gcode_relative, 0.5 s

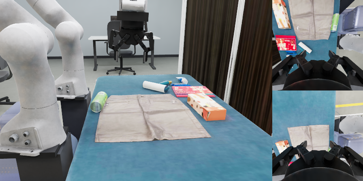R 301 -190 275, -5 2 -100, -100 3 5, 85. L 325 247 308, -2 -2 -100, -100 1 2, 85. Camera 285 -919 408, 5 95 -31, 100 -5 0

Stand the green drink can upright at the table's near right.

T1 G91 G1 X-23.7 Y41.8 Z-24.5 A0.7 B1.1 C-0.7 S84.9
